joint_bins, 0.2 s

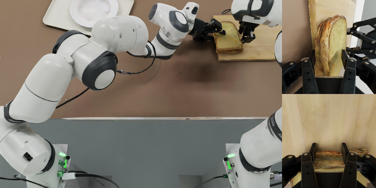R joints 15 8 -19 -132 10 138 78, 518 -425 20, -2 6 -100, -100 -3 2, 50. L joints -47 55 -12 -70 -79 152 19, 516 -323 34, 1 -87 -49, 1 -49 87, 55. Camera -211 16 1063, 40 1 -92, 0 -100 -1

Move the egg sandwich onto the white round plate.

128 128 128 128 128 128 129 145 136 128 119 125 109 125 152 159
